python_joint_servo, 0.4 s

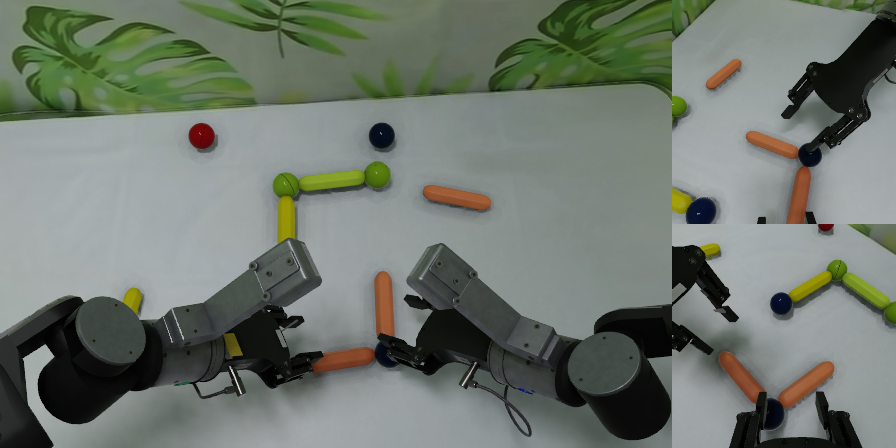R joints 76 61 -123 -127 74 7 -27, 334 -58 73, 49 54 -69, 73 -68 -2, 46. L joints -39 62 70 -120 -42 36 -21, 328 57 81, 19 -62 -76, -96 -29 1, 37. Camera 115 49 830, 42 -6 -91, -14 -99 0
right.servo_j([1.327, 1.069, -2.155, -2.214, 1.290, 0.131, -0.464])
right.gripper.move(0.046)
left.servo_j([-0.685, 1.082, 1.223, -2.092, -0.734, 0.633, -0.370])
left.gripper.move(0.037)

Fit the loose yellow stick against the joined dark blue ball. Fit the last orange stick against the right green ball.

right.servo_j([1.462, 1.109, -2.132, -2.080, 1.305, 0.253, -0.181])
left.servo_j([-0.575, 1.241, 1.147, -2.162, -0.902, 0.594, -0.160])
left.gripper.move(0.042)
